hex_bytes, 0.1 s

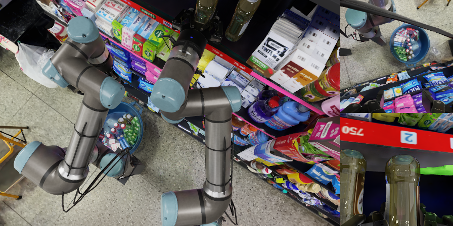R 102 546 438, 36 18 92, -93 0 36, 52. L -236 838 364, 0 100 0, -66 0 76, 64. Camera 2189, 0 97 24, 100 0 0

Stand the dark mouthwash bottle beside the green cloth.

8027FC828800800800DCA80080080080080080043B
